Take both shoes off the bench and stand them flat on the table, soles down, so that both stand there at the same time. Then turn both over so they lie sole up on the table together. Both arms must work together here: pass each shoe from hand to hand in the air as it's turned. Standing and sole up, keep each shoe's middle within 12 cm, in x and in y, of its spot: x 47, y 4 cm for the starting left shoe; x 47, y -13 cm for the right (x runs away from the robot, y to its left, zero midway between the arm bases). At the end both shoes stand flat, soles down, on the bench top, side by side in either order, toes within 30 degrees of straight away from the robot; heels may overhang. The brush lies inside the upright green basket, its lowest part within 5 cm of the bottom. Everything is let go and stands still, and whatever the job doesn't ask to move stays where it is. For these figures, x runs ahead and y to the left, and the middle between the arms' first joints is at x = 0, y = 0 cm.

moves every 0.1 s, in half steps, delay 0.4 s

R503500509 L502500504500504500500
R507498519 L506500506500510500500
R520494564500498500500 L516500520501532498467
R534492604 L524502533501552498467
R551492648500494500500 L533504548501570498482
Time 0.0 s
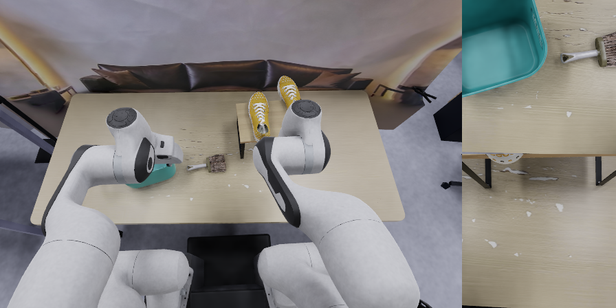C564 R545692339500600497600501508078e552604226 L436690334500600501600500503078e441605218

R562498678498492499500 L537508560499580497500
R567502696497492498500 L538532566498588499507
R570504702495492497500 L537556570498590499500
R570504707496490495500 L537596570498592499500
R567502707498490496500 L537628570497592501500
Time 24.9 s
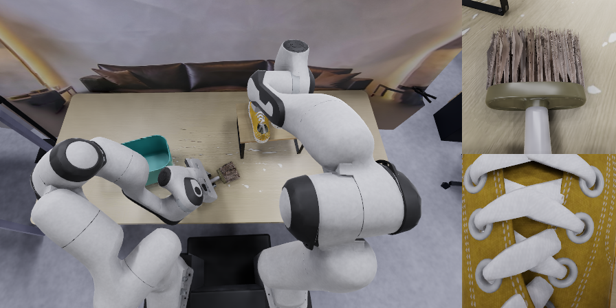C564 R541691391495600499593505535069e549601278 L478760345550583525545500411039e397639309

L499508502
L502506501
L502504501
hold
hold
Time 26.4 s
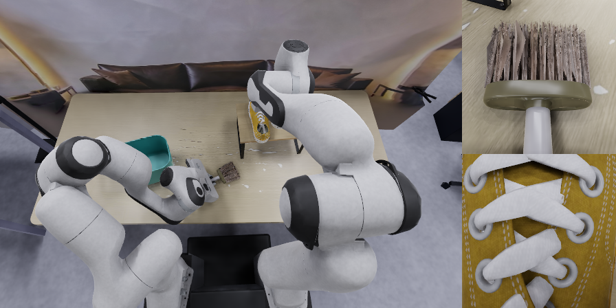C564 R541691391495600499593505535069e549601278 L479761345549584525547499412017e399640311

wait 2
L498492499
L500486500
L501472498
L502456497
L502456494
L498464492
L495476489
L496486488495502504490
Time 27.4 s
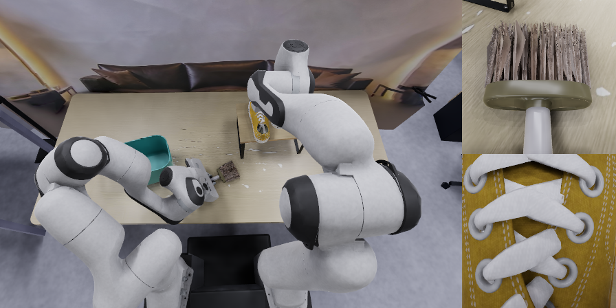C564 R541691391495600499593505535069e549601278 L479760346549583526547500412017e398640310

L498490489495502504490
L499492490
L499492490
L499492494
L498494496
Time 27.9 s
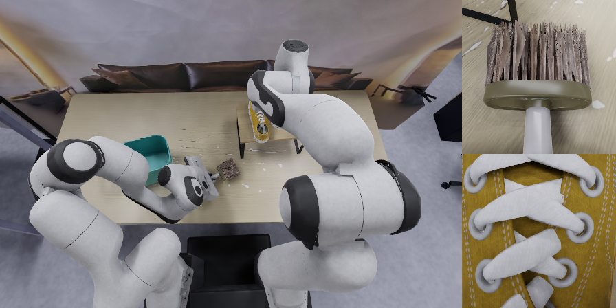C564 R541691391495600499593505535069e549601278 L479756347550582527548501412017e398636307

L497496498
hold
hold
hold
L503502502
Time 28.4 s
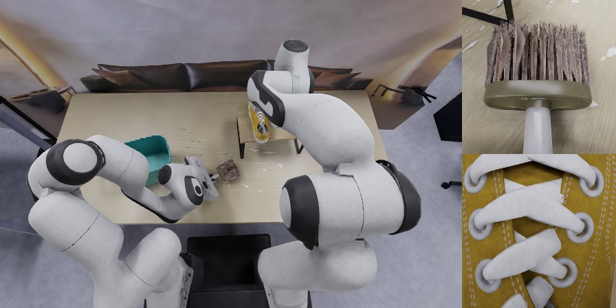C564 R541691391495600499593505535069e549601278 L478755345549584525547499412017e400633306

L503502502
L503502502
L503502502
L503502502
L503502502
L503502502
L503502502
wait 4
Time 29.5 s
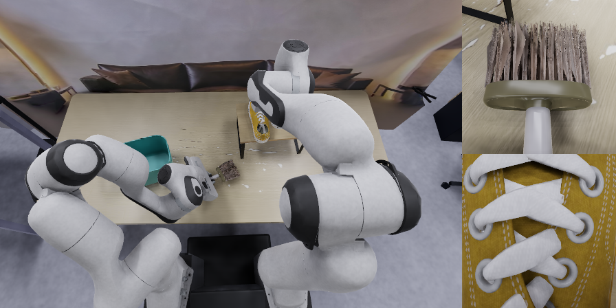C564 R541691391495600499593505535069e549601278 L478755345548584525547499412017e400632306

hold
hold
hold
hold
L497492501
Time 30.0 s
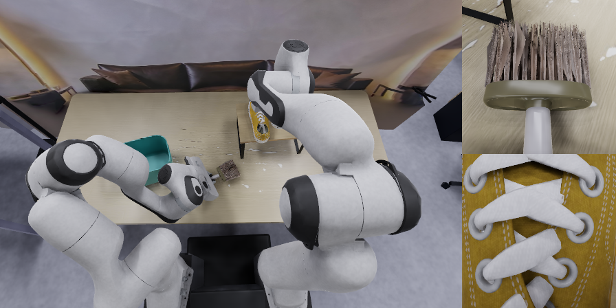C564 R541691391495600499593505535069e549601278 L479755345549584525547499412017e401632305

L499484502499502504490
L496444514494506520490
L492408526486508536490
L486366543478514559490e787272299
L476336554473516581490e837286248
R493500493 L461316563472516601490e833334238
R488500485 L443296575475516618490e796386259
R460500447501494498490 L402278579479516625490e750430284
R437500410501490498490 L372270574483514623490e693466328
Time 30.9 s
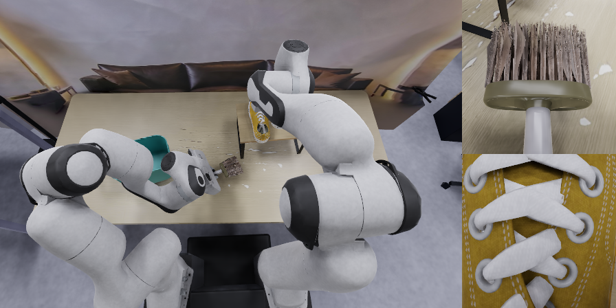C564 R541691391495600499593505535069e549601278 L483747349546587515542493410017e413619297

R411498369502486497490 L333286543487506599490
R398494339502486497490 L308314515493500569490
R394490322505484496490 L290372491497496541490
R396490316505484496490 L285418473496496524490
R401516317507484497490 L291458465498498513490
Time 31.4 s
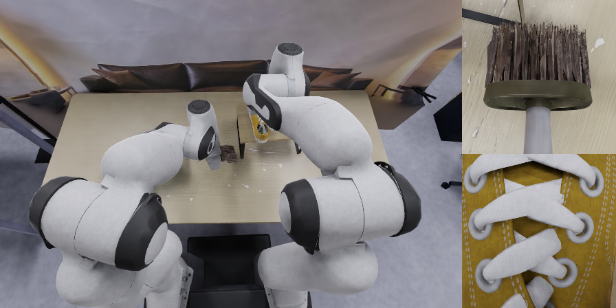C564 R535692387496600498592505538069e549600274 L477716361498600494529495405017e448601269

R406542320506486499490 L298484460496498509490
R421594344504490501490 L303496461497500508490e483496489
R435636366503492502490 L304500466501500510490e473494501
R463668411 L306500470502502508490
R484684444 L311502474501502506490
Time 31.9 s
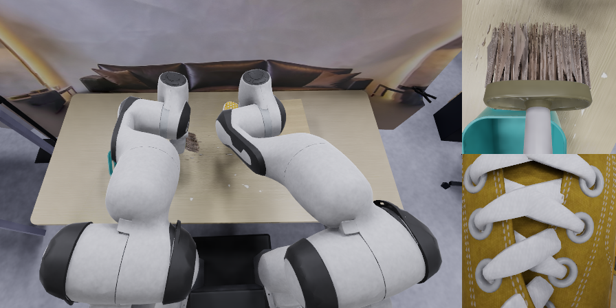C564 R514692360500600498587501549069e548598255 L441695362478597492531499405017e460601255

R499692473497504505490 L334502479
R501696488495504504490 L356502482
R499694497496504502490 L403502491
R500692500 L439498498500502507490
R497660501494504501490 L469494503500502507490
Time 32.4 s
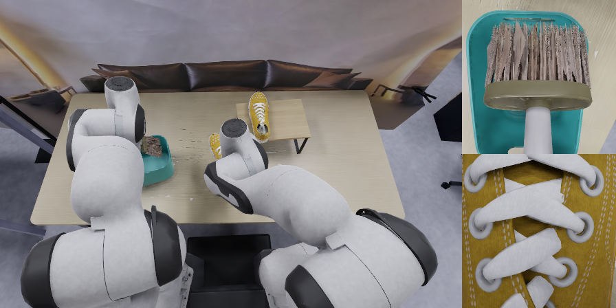C564 R503717341501600502584498555069e546599254 L406695357477597491532499405017e454600256

R499630502494504501490 L483492503500502507490
R500582507496504502490 L487492501500502507490
R498546511 L487492501500502507490
R499520509 L488492499500500507490
R501506506 L488494499
